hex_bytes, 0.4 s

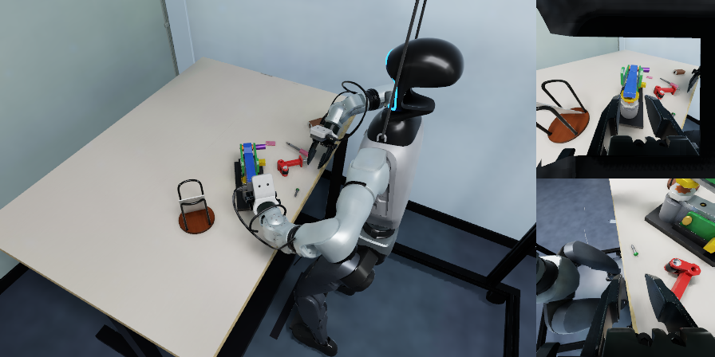R 148 774 797, -42 66 -62, -81 5 59, 32. L -26 699 642, -26 17 95, 96 0 27, 35. Camera 843, 0 73 69, 100 -1 0

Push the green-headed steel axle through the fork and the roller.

81E8DC90F9578E968D9FB8058028008008008008D5
